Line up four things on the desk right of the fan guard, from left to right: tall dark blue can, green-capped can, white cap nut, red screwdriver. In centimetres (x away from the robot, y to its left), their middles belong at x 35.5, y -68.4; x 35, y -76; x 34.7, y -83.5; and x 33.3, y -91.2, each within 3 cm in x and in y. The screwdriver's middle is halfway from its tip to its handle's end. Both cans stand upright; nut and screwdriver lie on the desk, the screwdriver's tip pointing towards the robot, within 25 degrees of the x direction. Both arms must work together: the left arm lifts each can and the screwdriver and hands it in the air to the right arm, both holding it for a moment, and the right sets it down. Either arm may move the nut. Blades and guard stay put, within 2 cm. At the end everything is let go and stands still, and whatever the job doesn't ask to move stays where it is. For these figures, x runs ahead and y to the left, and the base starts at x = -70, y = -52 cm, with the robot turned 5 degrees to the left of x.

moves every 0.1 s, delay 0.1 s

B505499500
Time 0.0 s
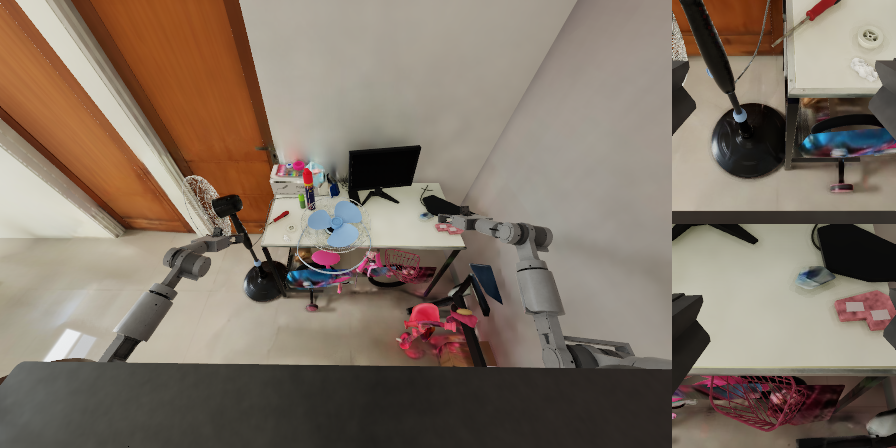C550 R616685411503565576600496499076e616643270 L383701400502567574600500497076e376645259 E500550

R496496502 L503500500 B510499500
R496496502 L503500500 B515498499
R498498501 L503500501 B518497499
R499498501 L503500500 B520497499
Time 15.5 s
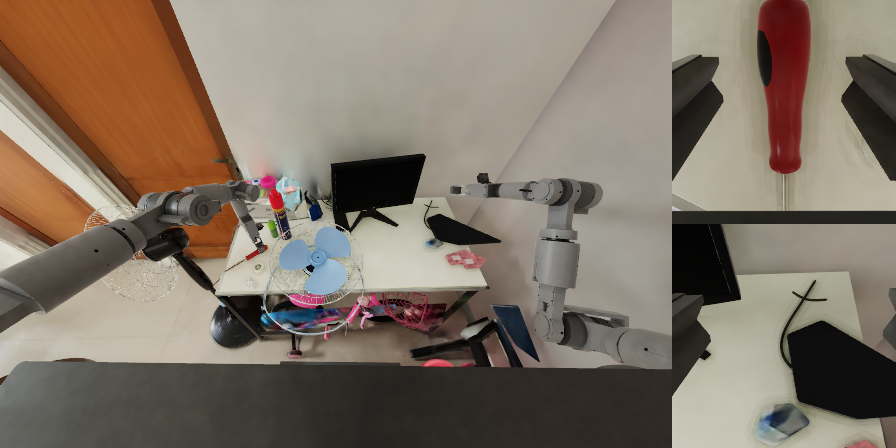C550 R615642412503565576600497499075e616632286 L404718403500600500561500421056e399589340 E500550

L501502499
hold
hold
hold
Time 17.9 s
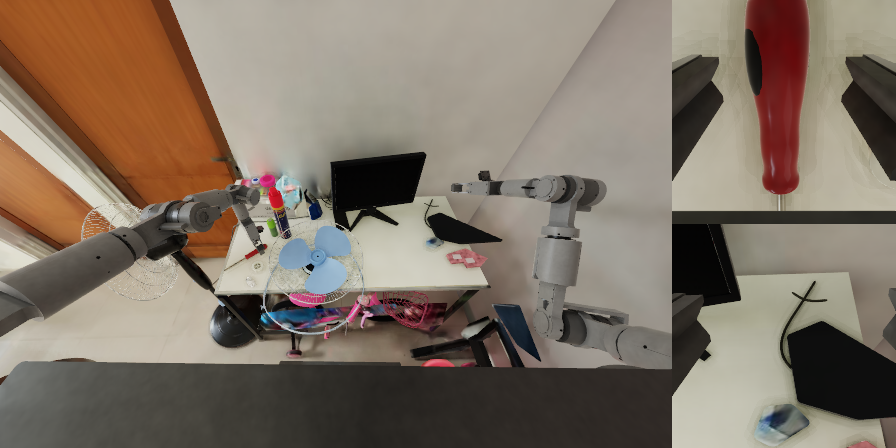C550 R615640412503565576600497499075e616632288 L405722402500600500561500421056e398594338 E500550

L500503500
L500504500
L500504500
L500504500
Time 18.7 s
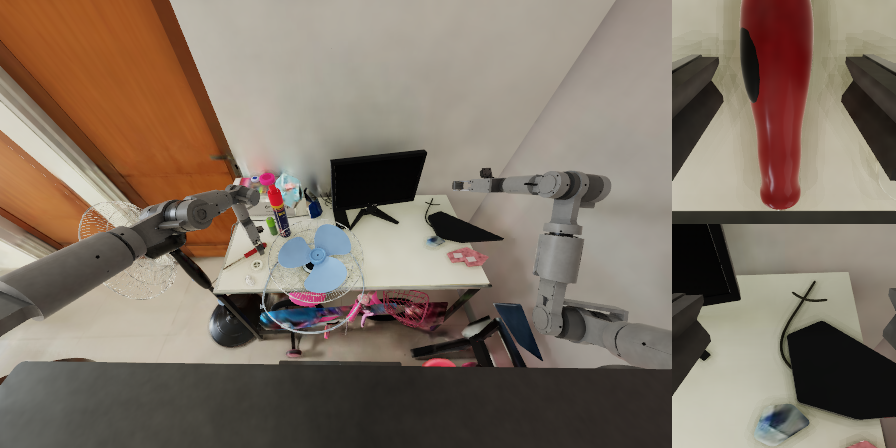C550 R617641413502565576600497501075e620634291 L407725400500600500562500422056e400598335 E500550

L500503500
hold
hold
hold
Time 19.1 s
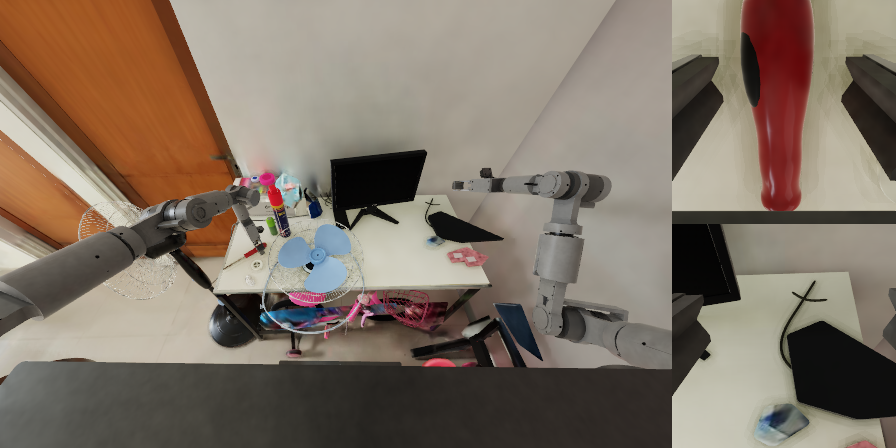C550 R617640413502565576600497501075e620634291 L407726400500600500562500422056e400598335 E500550

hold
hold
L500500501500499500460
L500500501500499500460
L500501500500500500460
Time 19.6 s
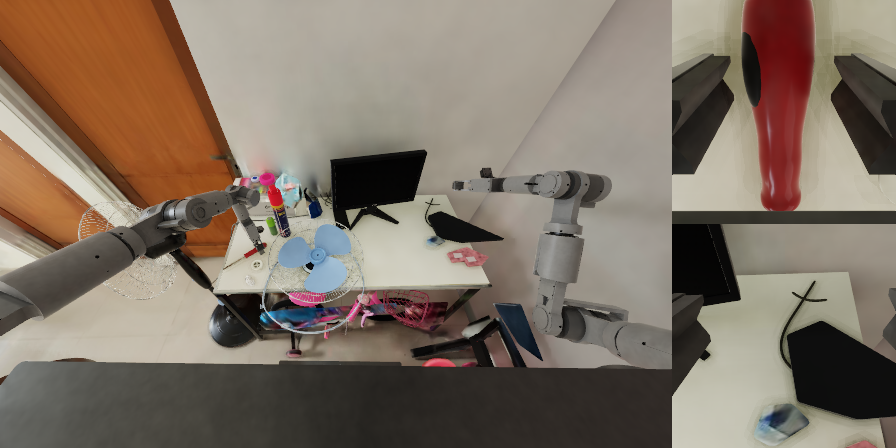C550 R617640413502565576600497501075e620634291 L407726400500600500563500422037e400598335 E500550

L500501500500500500473
L500500500500500500473
L500500500500500500473
L500494500
L500487500
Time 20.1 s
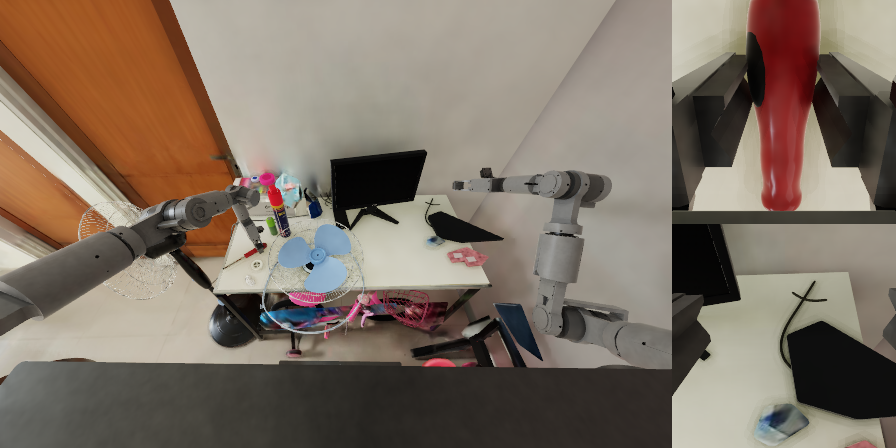C550 R617640413502565576600497500075e620633291 L407726400500600500563500422028e400598335 E500550

L502477497500496500490
L501477496500492500490
L504482495501495500490
R500504500e500504500 L507475490501493500490e516562453
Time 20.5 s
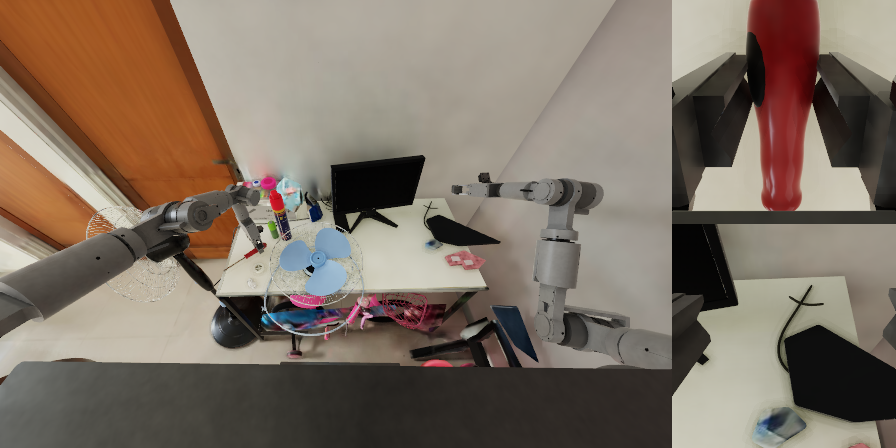C550 R618646415503564577600497499075e619636289 L407725404500600501567501426028e401602337 E500550

R500507500e500509501 L511469478499488499490e516554459
R500508501 L509465481499486500490
R500505500 L509463484499485500490
L506478492499492500490
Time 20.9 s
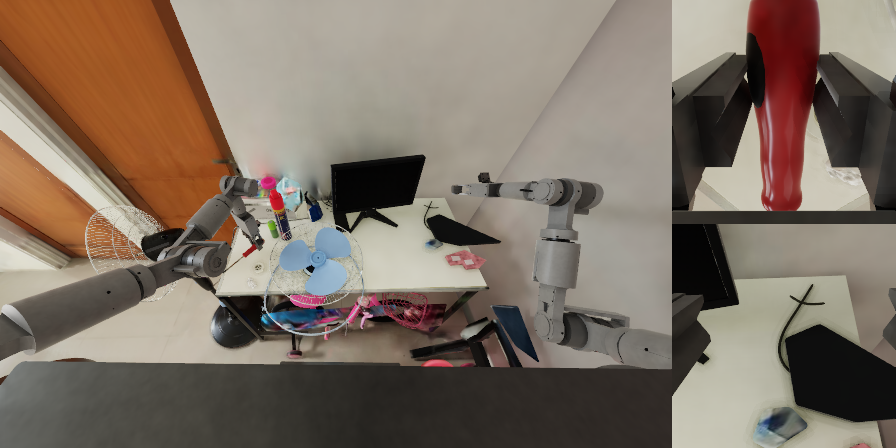C550 R618646415503564577600497499075e619636289 L410710398500600501580501440028e406618322 E500550

L502495497
hold
hold
hold
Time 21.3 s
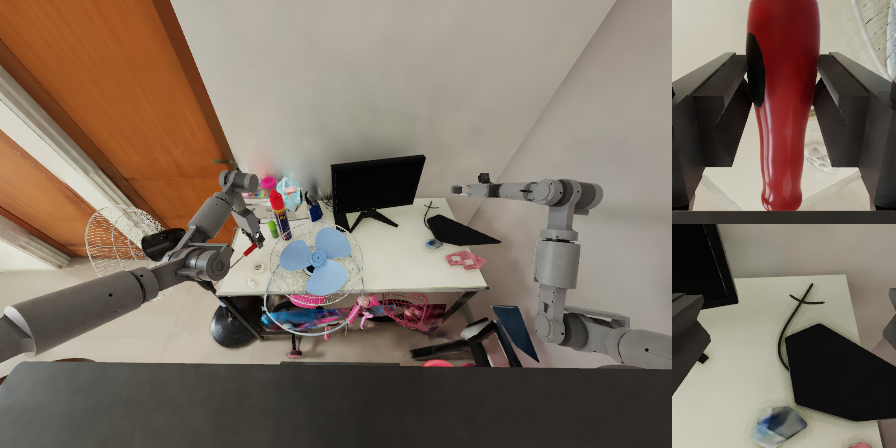C550 R618646415503564576600497499075e619636289 L412706396500600500582500443028e409618321 E500550

L513502500500498496490e503502498
L548503502501491486490e510500498
L592499503499483474490e518498498
L626488504496478465490e525495499
L642470505493475460490e530493498
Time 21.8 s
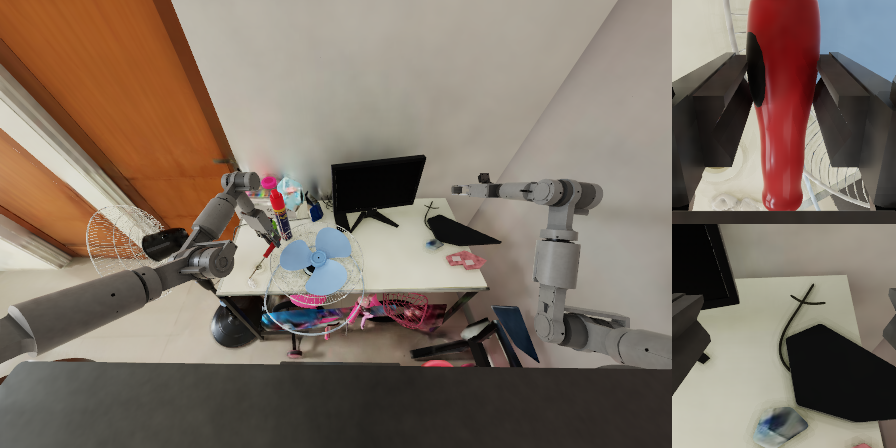C550 R618646415503564576600497499075e619636289 L438706397526597501588476459028e413618320 E500550

L640455505489474459490e531493496
L623446505487477463490e528493496
L594449504488482470490e523494496
L556466502492489482490e515496497
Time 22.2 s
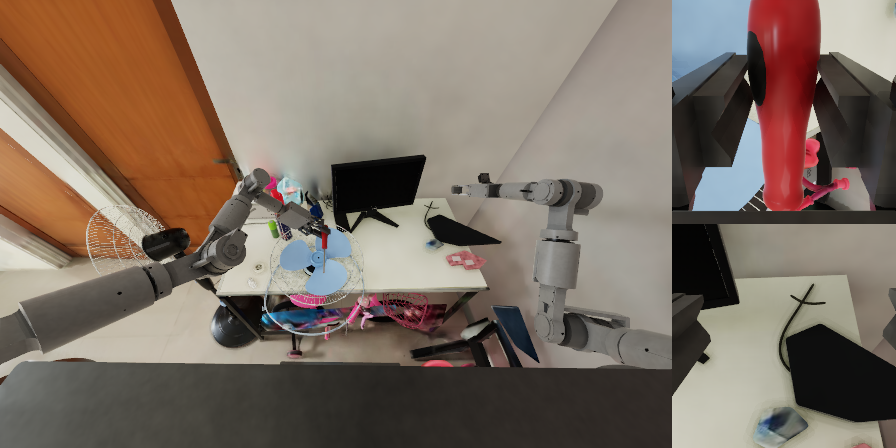C550 R618646415503564576600497499075e619636289 L492688398572569505569428497028e424615319 E500550

L521486501496496493490e505498499
L504497500
hold
hold
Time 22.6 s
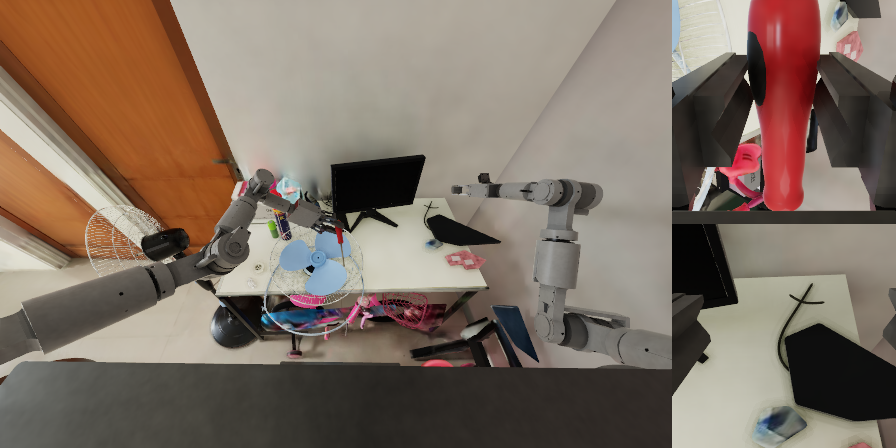C550 R618646415503564576600497499075e619636288 L502682397579561506561421506028e428614318 E500550

hold
R469515496497498506500e489502498
R389547482489492521500e463506492
R407538484491492517500e470505493
R363542464486489524500e456504489
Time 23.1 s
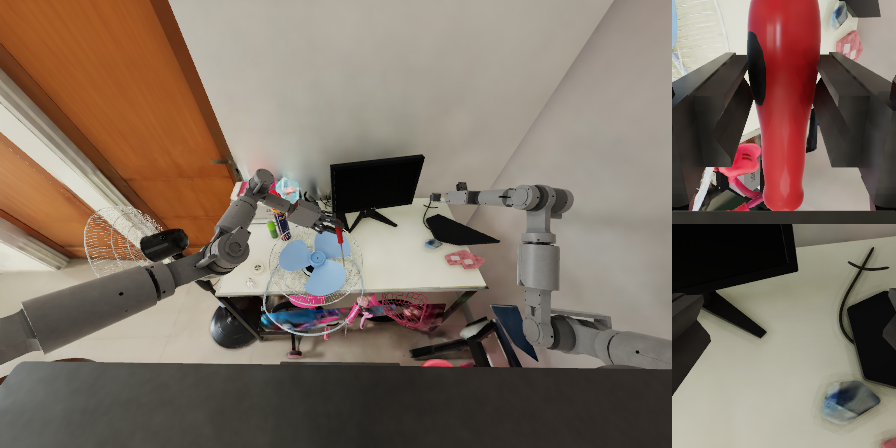C550 R594658411488570570599513504075e611637287 L501682397579561506561421506028e428614318 E500550

R397530472489493519500e466502492
R352529443483488524500e452500486
R399517459487493518500e467499491
R380510440484490519500e461497487
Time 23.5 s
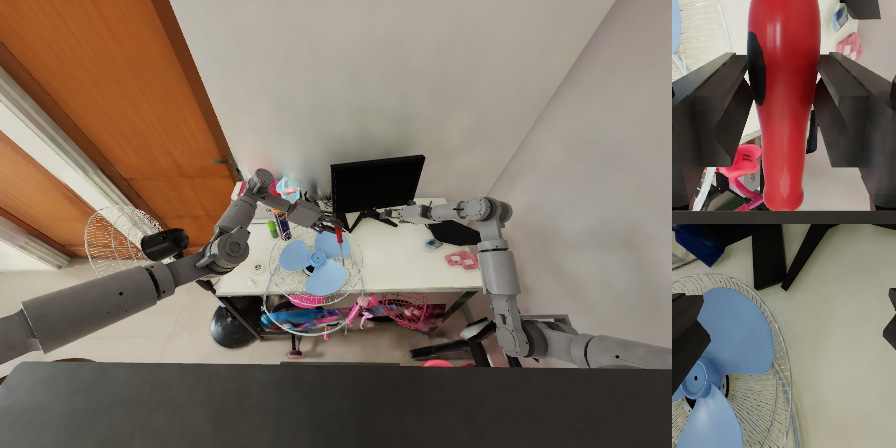C550 R543670395457573553589545510075e595638283 L501682398579561506561421506028e427614318 E500550

R396504445485493517500e466496488
R438500464492494509500e480498491
R490500494
hold
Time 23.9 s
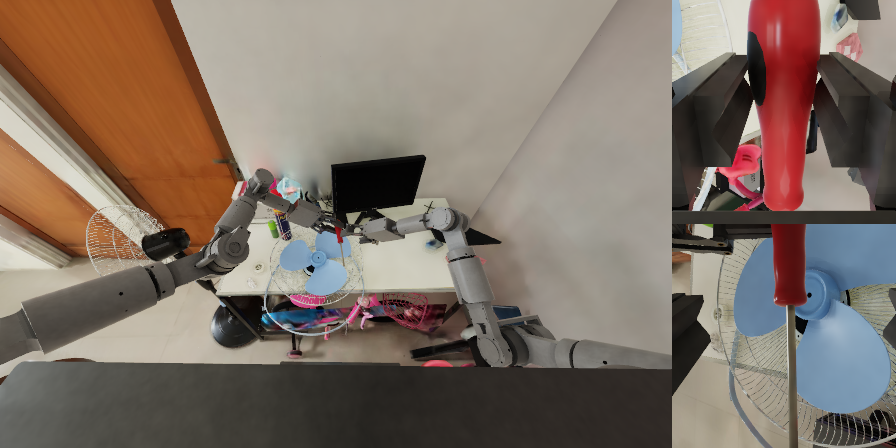C550 R510672378440571537578562509075e584637279 L501682398579561506561421506028e428614318 E500550

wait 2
R493506504e497499500
R479518511e490496505
R468527514e485494507
R472523509e487494506
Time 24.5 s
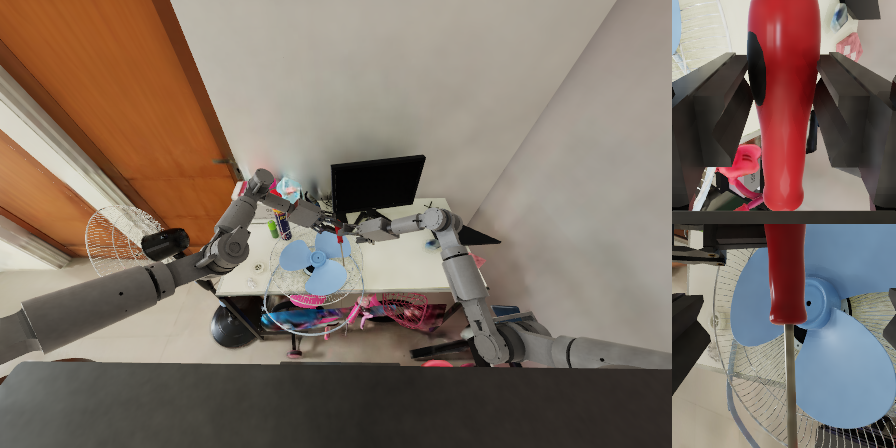C550 R506677382440571537578562508075e582636281 L501682398579561506561421506028e427614318 E500550

R487510503e494498502
R497502501
hold
hold
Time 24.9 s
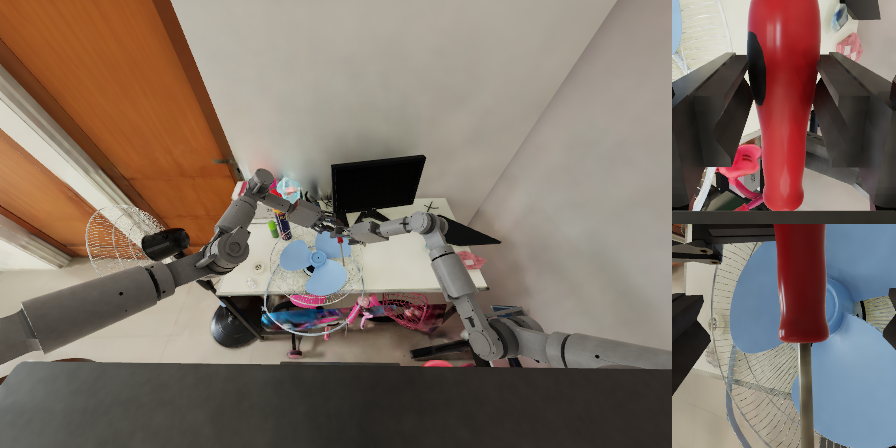C550 R500681384440571537578562508075e579635282 L501682398579561506561421506028e427614318 E500550

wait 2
R500500500500500500460
R500500500500500500460
R500501500500500500460
R500501500500500500460
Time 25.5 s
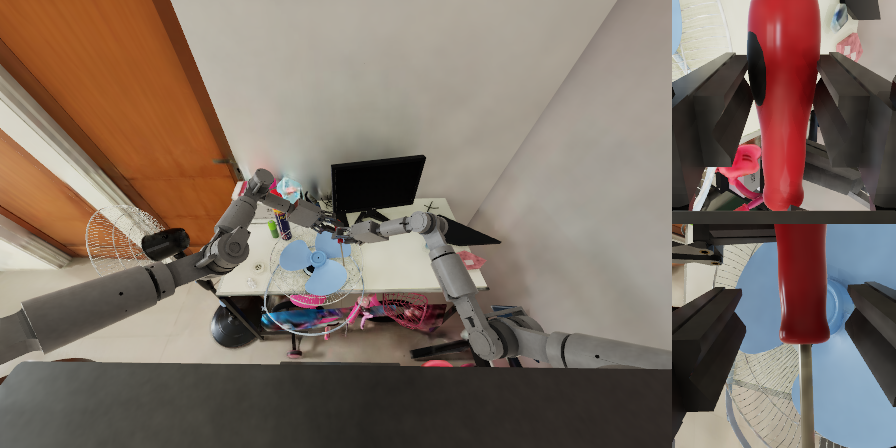C550 R501682384440571537578562508037e579635282 L501682398579561506561421506028e427614318 E500550

R500500500500500500473
R500500500500500500478
R500500499500500500479
R500500499500500500479
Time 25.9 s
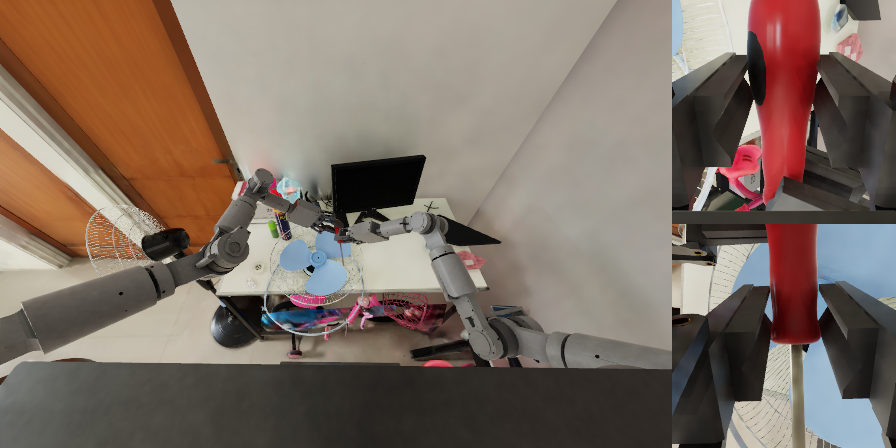C550 R501682384441571537579561508022e579635282 L501682398579561506561421506028e427614318 E500550

R500501500
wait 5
L500501500500500500540
L500500501501500500540
L493495500501500500538
L485490498500500500520
L475483497
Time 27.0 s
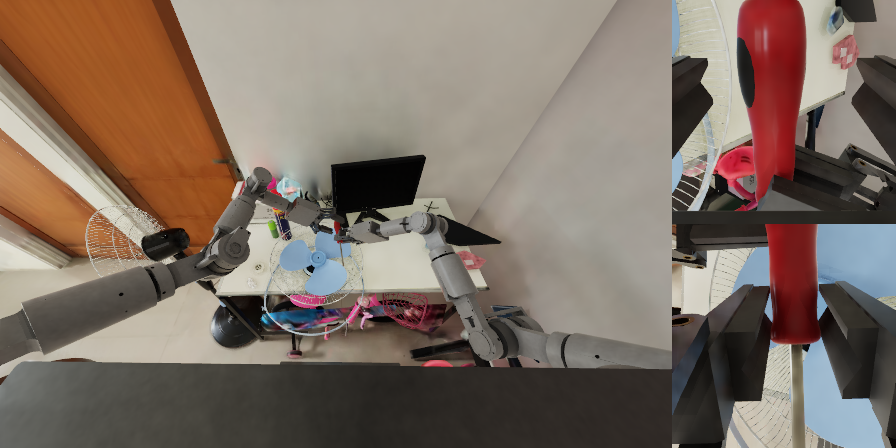C550 R501682384440571537578561508022e579635282 L500680398579561507560420506066e428614318 E500550

L468477497
L463474498500504500500
L460474499500507500500e471498517
L457473501500507500500e467495521
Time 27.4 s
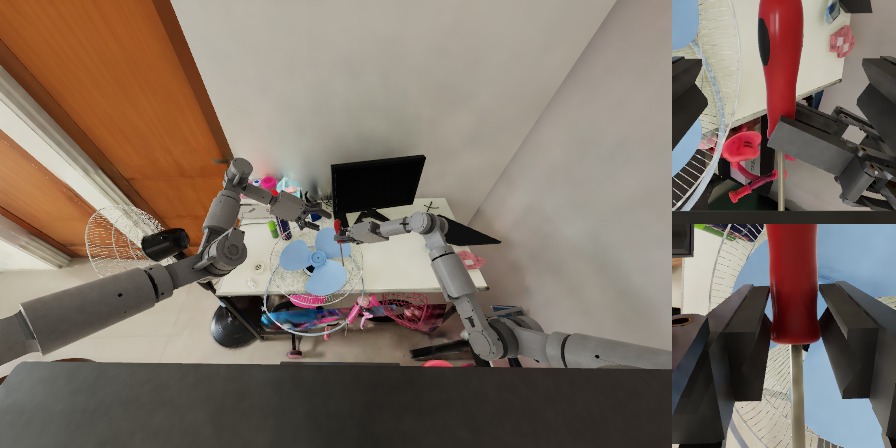C550 R501682384440571537578561508022e579635282 L486670397580560503560420504068e424615319 E500550

L456474500500508501500
L457473501501508501500
L458472502501507500500
L458473501500507500500
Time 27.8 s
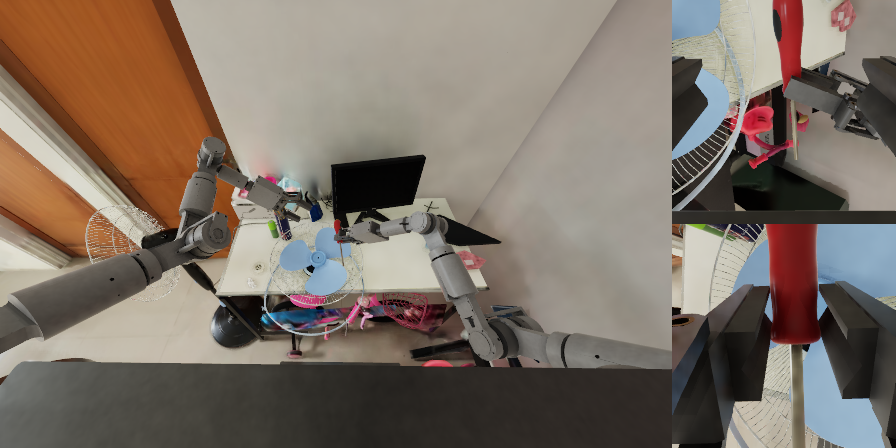C550 R501682384440571537578561508022e579635282 L468659397579561494561421498068e411611328 E500550

L457472501500508500500
L457472501501508500500
L457472502501508500500
L475484502500504500500
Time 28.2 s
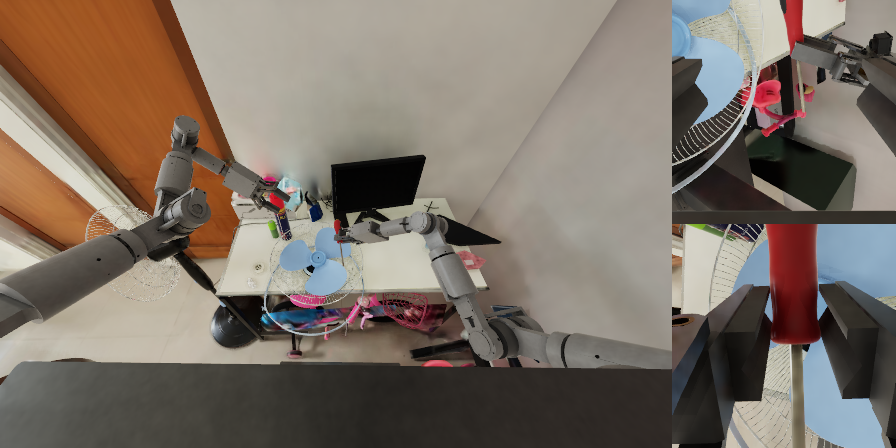C550 R501682384440571537578561508022e579635282 L451648397578561485560421490068e400602337 E500550

L493494502
hold
hold
hold
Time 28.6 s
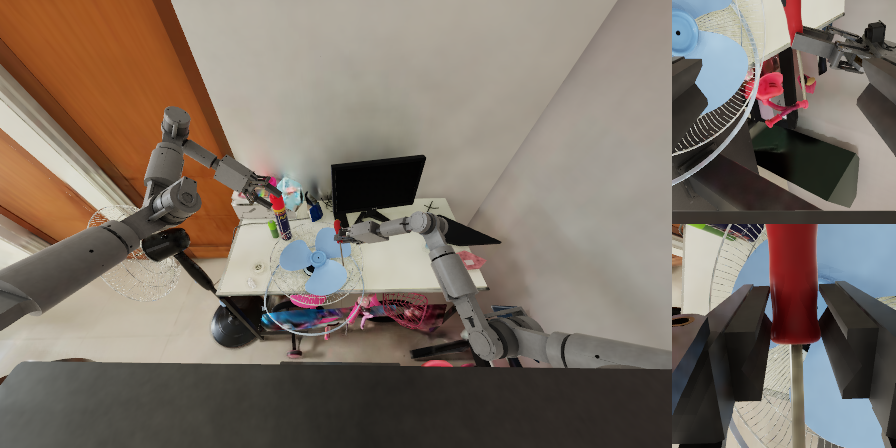C550 R501682384440571537579561508022e581635282 L446644398578561484560421489068e396598340 E500550

hold
R525519509501501494490e509503500
R592565526505504479490e533510501
R671604537508505463490e561516498
R622569521505503475490e543510498
R637558513504501472490e546507496
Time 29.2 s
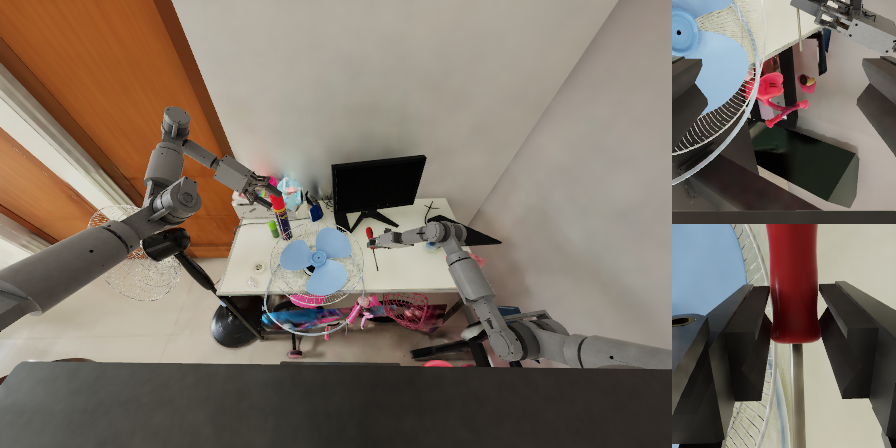C550 R543708392467584544594533508022e594638282 L447645398578561484560421488068e396598340 E500550

R595538508503499480490e532504498
R621538503501500476490e540503497
R606529501501498478490e535502497
R565516500500500487490e521501498
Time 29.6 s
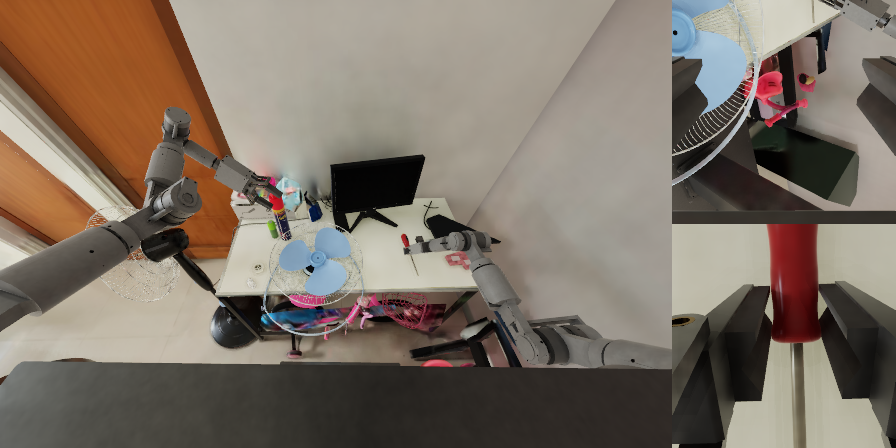C550 R589725395496588547599499511022e608640280 L447645397578561483560421489068e396598340 E500550

R512503500
hold
hold
hold
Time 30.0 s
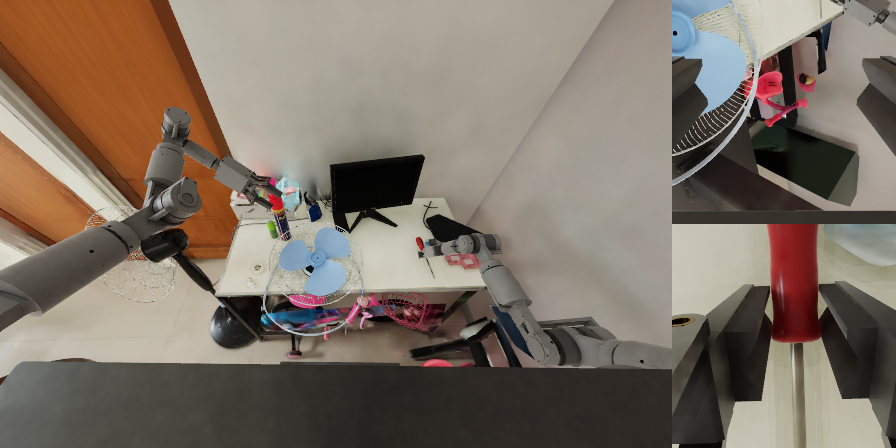C550 R599727394502589546599492511022e613640280 L447645397578561483560421489068e396598340 E500550

hold
R500502500
R500504500
R500504500
R500504500
R500504500
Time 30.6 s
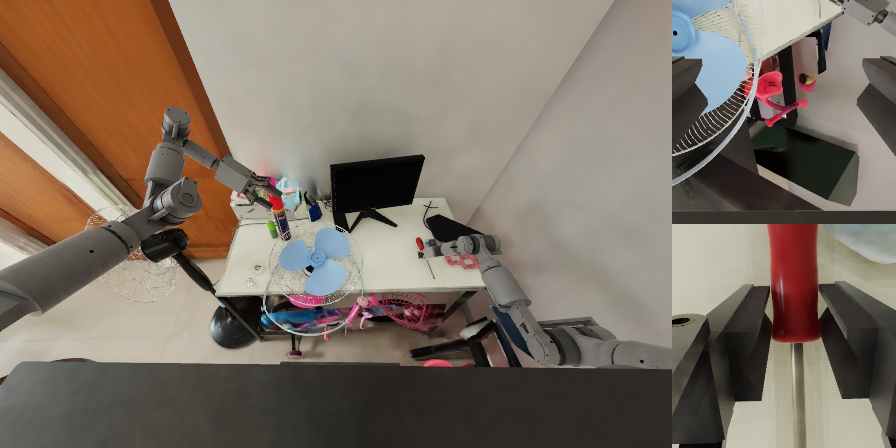C550 R600728394502588547599492511022e613640280 L447645397578561483560421489068e396598340 E500550

R500504500
R500504500
R499503500
R500503500
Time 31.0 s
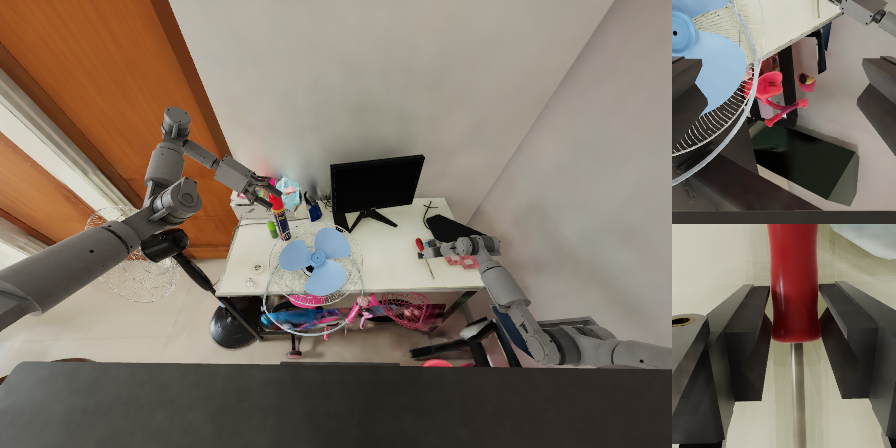C550 R600730394502588547599492511022e613640280 L447645397578561483560421489068e396598340 E500550

R500503500
R500503500
R500503501
R500503501
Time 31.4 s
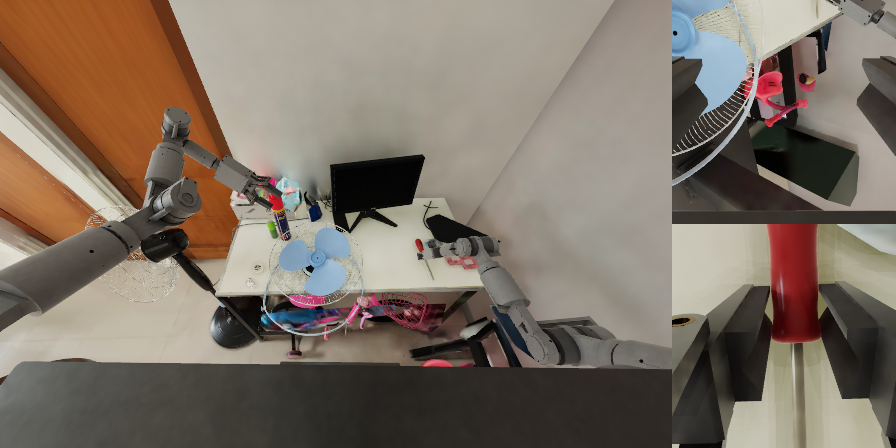C550 R599731394502588547599492511022e613640280 L447645397578561483560421489068e396598340 E500550

R500503500
R500502500
R500502500
R500502500
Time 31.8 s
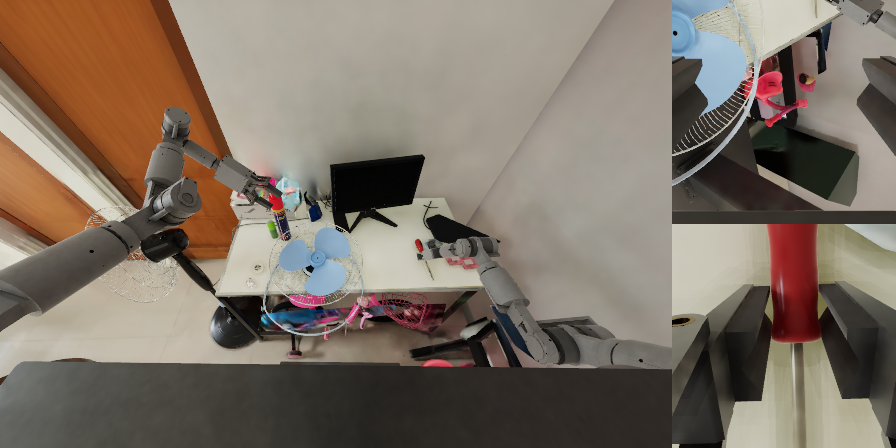C550 R599731394502588547599492511022e612640281 L447645397578561483560421489068e396598340 E500550

R500503500
R500503500
R500500500
R500500500
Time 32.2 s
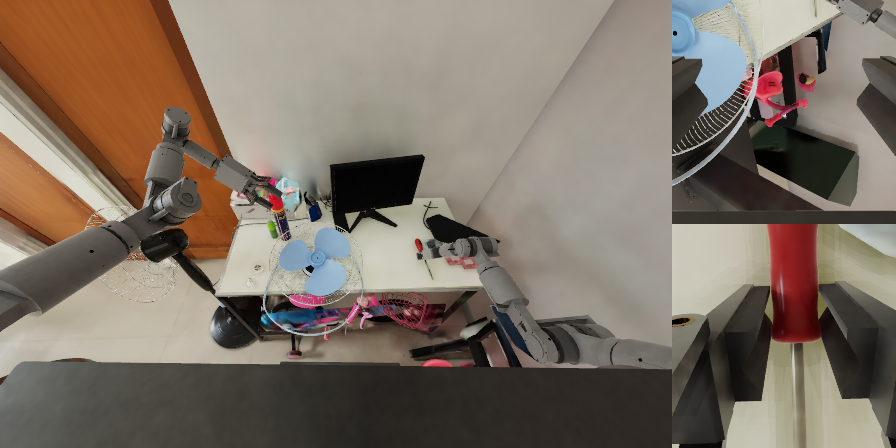C550 R599732395502588547599492511022e612640281 L447645397578561483560421489068e396598340 E500550

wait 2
R500500500500500500540
R500500500500500500540
R500492496500500500540
R500483491500500500521
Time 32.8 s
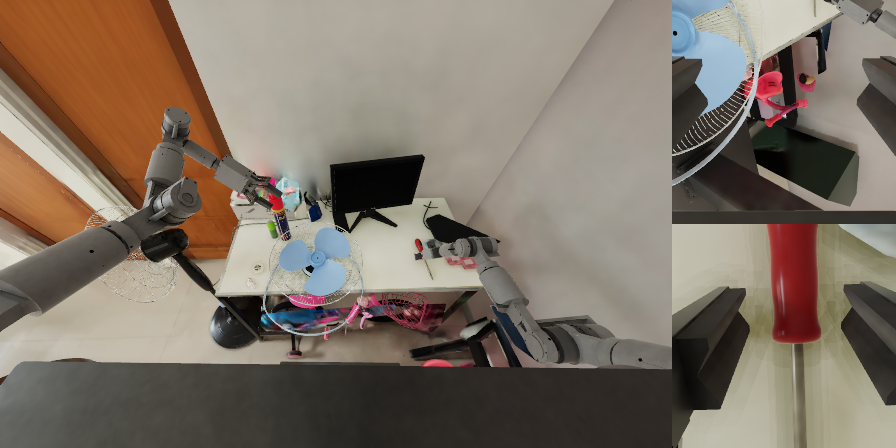C550 R599731395502588547599492511052e613640280 L447645397578561483560421489068e396598340 E500550

R500471484500500500505
R500463478
R500478485
R500496495
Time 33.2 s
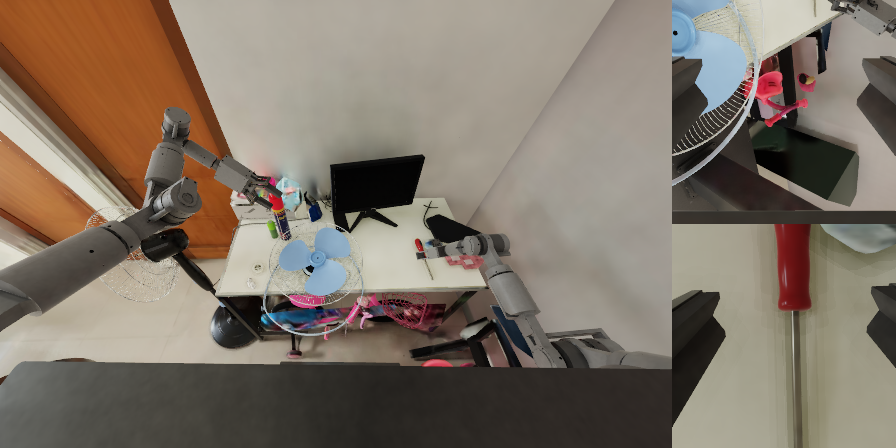C550 R599719389502588547599492512064e614641274 L447645397578561483560421489068e396598340 E500550

hold
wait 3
L494514501502500503500e498505497
L478549501507501510500e495520487
L458589498514504520500e491538473
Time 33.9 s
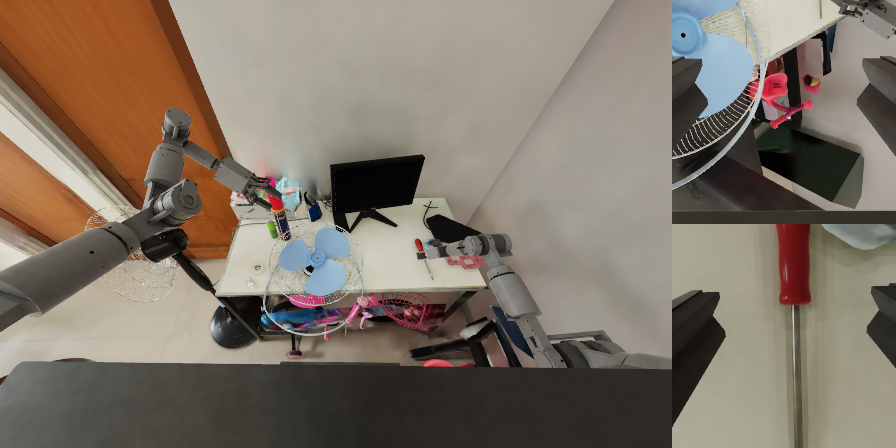C550 R599719388502588547599492512064e614642273 L444649398575564485563423486068e395601338 E500550

L440616491519509528500e488552459
L432624480522517532500e485557447
L436616470522525532500e484556438
L450598463520531528500e485549435
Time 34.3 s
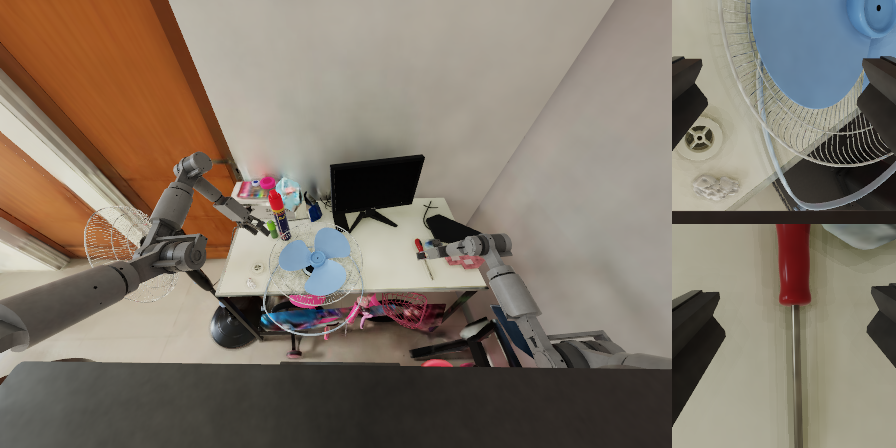C550 R599719388502588547599492512064e614642273 L420695395542591499580463453068e390620321 E500550

L469577461517533523500e487539439
L486555465512528516500e490527449
L496532475506518509500e495515469
L499513489502507503500e498506487
